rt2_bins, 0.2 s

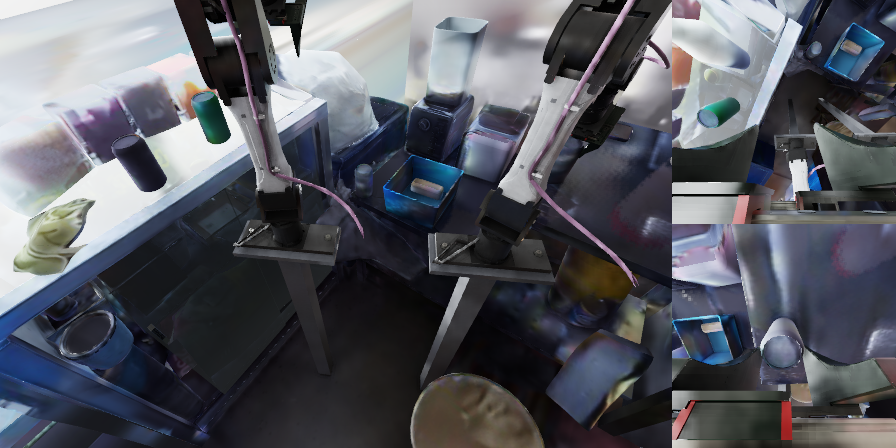R 311 -426 329, 45 -27 -85, -56 -83 -3, 62. L 271 251 578, 45 0 -89, -1 -100 -1, 87. Camera -423 -3 818, 65 16 -74, 16 -98 -7

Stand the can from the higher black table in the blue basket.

0 130 130 142 128 129 129 193 128 128 128 128 128 128 0
